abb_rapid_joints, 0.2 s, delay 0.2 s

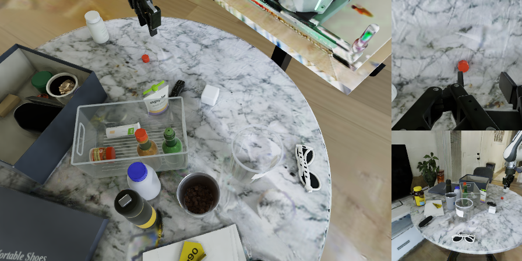R joints -6 16 -14 -137 11 152 -27, 458 -186 131, -3 1 -100, 7 100 1, 51. Camera 743 343 630, -30 -34 -89, -75 66 0
MoveAbsJ [-6.4,16.3,-14.4,-136.6,11.5,152.0,-26.6], vmax, fine, tool0;
g_MoveTo 50.6;

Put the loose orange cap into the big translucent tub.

MoveAbsJ [-10.1,26.2,-10.8,-131.0,16.1,157.5,-31.2], vmax, fine, tool0;
g_MoveTo 50.3;
